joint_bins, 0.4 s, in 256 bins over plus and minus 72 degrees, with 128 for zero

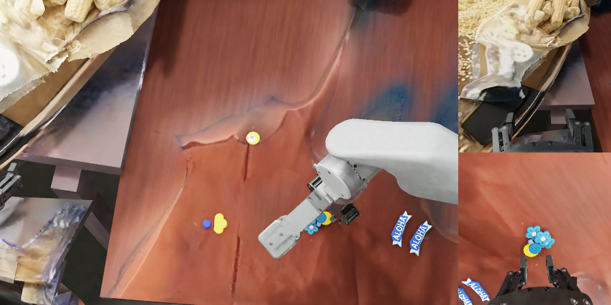R joints 76 44 -111 -99 -1 25 58, 355 -172 33, 0 1 -100, 85 53 0, 26. L joints 4 15 -21 -116 13 54 -51, 464 314 201, 78 -23 -57, -29 -96 -1, 70. Camera 119 36 1151, 30 -6 -95, -19 -98 0

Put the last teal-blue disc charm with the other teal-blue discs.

125 126 127 131 128 127 126 94 128 128 128 128 128 128 128 255
